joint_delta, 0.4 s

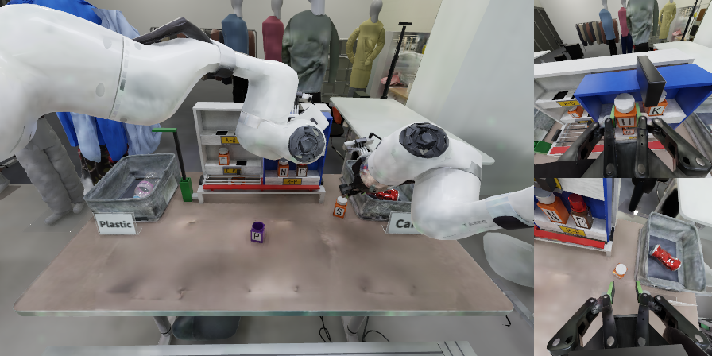R joints 27 -17 -14 -152 -62 163 58, 500 -270 141, 62 -5 -79, 17 -97 20, 47. L joints -10 25 -42 -98 102 127 -106, 646 -69 264, 94 1 -34, 1 -100 0, 39. Camera -58 15 561, 83 -3 -55, -2 -100 2

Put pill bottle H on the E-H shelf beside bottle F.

R648436373531802345094499 L512416481399473495453461
